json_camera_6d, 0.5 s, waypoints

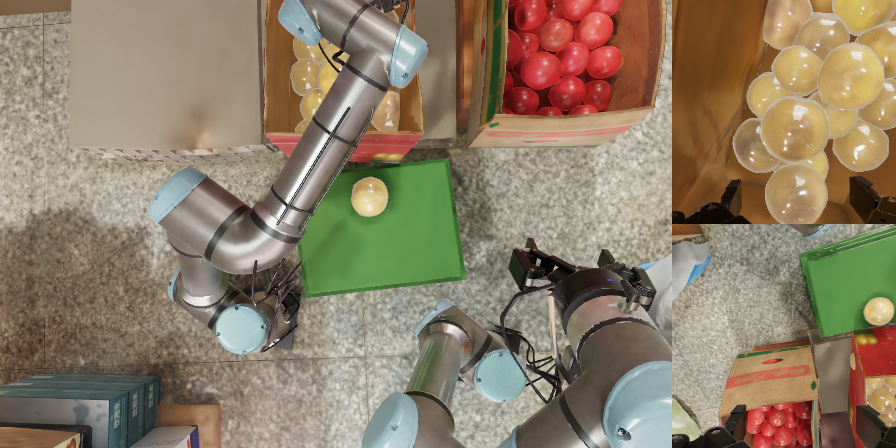R 294 34 667, 16 -39 91, -98 -15 11, 88. L 46 -434 1020, 7 -9 99, -95 31 9, 87. Camera 1205, -9 -7 -99
{"right": {"position": [0.294, 0.034, 0.667], "rotation": [-0.098, 0.909, 0.406, -0.982, -0.154, 0.107], "gripper": 0.088}, "left": {"position": [0.046, -0.434, 1.020], "rotation": [0.313, 0.948, 0.061, -0.947, 0.307, 0.093], "gripper": 0.087}}

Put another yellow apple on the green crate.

{"right": {"position": [0.294, 0.034, 0.667], "rotation": [-0.098, 0.909, 0.406, -0.982, -0.154, 0.107], "gripper": 0.088}, "left": {"position": [0.027, -0.480, 1.057], "rotation": [0.338, 0.939, 0.056, -0.940, 0.335, 0.059], "gripper": 0.088}}
